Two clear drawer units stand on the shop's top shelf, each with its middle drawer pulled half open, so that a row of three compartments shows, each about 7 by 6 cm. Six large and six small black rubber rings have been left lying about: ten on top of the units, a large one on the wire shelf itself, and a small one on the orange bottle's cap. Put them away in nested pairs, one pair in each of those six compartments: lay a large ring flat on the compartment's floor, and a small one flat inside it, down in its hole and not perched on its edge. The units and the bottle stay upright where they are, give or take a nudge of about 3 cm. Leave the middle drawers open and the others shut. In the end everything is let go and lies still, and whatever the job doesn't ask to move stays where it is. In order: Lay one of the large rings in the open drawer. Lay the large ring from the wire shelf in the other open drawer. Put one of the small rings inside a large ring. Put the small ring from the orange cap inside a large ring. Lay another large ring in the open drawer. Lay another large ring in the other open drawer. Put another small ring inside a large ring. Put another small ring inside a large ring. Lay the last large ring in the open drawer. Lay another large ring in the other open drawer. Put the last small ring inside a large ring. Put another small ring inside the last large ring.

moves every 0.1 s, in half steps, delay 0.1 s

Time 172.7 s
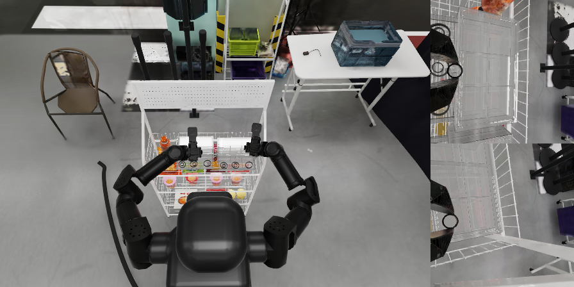C558 R565817434506587549599500489021e606763338 L484818427496586550600500507021e421762345

R498528414504482500490 L580554468504504498490
R498558456504484500490 L560572491
R501580486504486498490 L544580500502500500490e538518502
R500580496500490498490 L520568507e526510501
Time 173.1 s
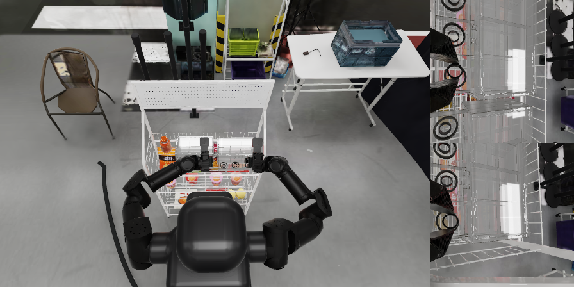C558 R565825421500584554600500500021e616766325 L499828422498585553600499505021e428769344

R502570500498494500490 L504556508
R500550504e486522495 L498540508
R502540502e486520495 L498536502
R500526500 L500526500
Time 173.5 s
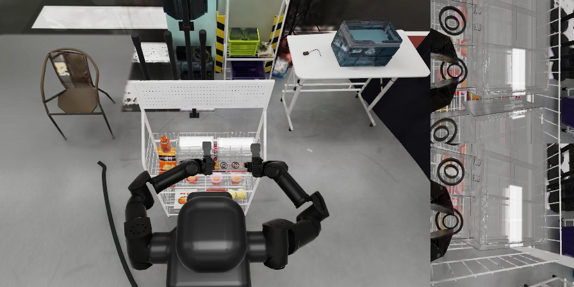C558 R565837422498584554600499504021e615769324 L500837424497584554600500505021e432771344

R504516500 L500520498
R502510498 L500512498
R500506498 L500506498
hold
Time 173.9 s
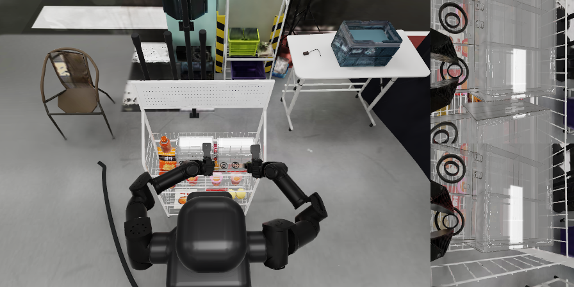C558 R565840422498584554600500504021e614771324 L500840424497584554600500505021e433772343

hold
hold
R500498498500500500514 L500500498500500500514
R500494498500500500508 L500496500500500500507
R500474494500500500505 L500476494
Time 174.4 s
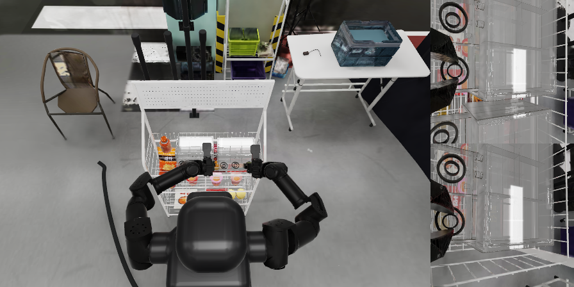C558 R565840422498585553600500504025e614771323 L500840424497584554600500505025e432772343

R502456490 L500456490
R499428482504500500500 L499428480504500498500
R495414472 L495412472
R466424452506498500500 L472422451506500498500
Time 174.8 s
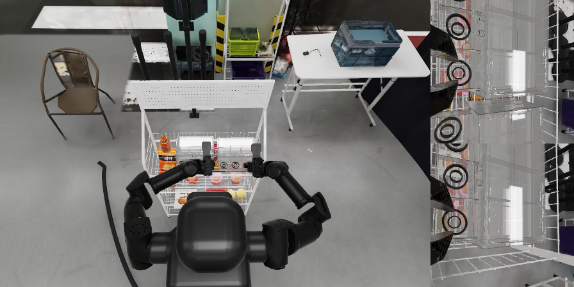C558 R565830418498584553600500504028e616769322 L500831420497584554600500506028e428770343

R441440439508498498500 L445438437508502500500
R421458430506496500500 L431456431e408484462
R421462434506498502500 L437458431504502498500e412476460
R440472451 L452466452506500500500
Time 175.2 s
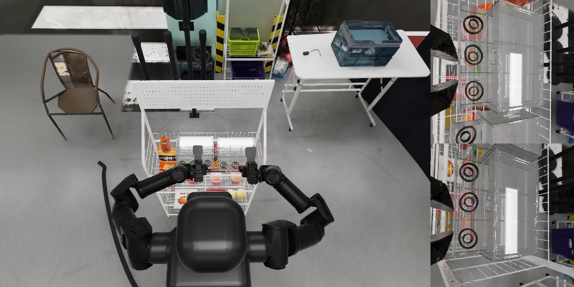C558 R554819407499582557600499504028e618769319 L488820408496582557600500506028e414769337

R456482464 L472480465
R483490485 L489490481
R490498494 L492496496e488488497
Le494490502
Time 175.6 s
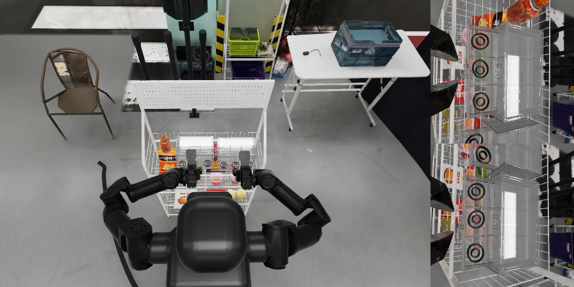C558 R547815402498581558600500504028e616772319 L482816402496581558600500506028e406766333

hold
hold
hold
hold
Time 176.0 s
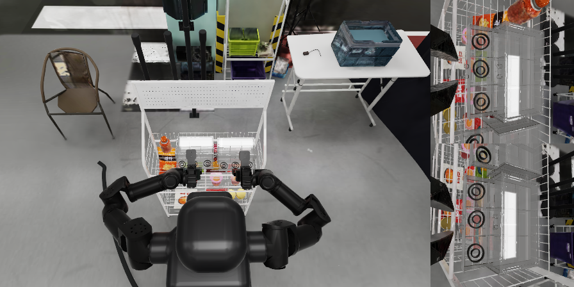C558 R547816402498581558600500504028e616772319 L482816402496581558600500506028e406766333

hold
hold
hold
hold
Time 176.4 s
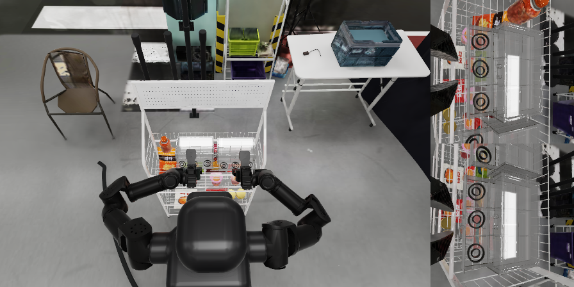C558 R547816401498581558600500504028e616772319 L482816403496581558600500506028e406765333

hold
hold
hold
hold
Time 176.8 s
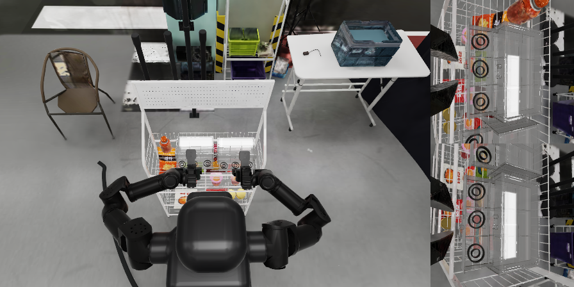C558 R547816401498581558600500504028e616772319 L482816403496581558600500506028e406765333

hold
hold
hold
hold
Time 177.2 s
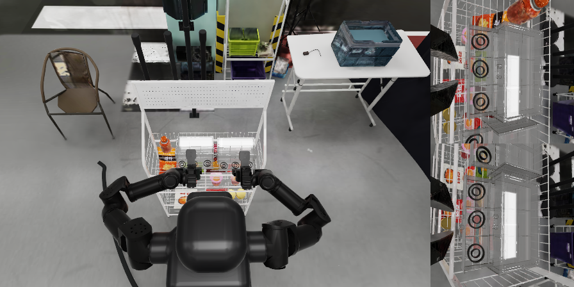C558 R547816401498581558600500504028e616772319 L482816403496581558600500506028e406765333

done
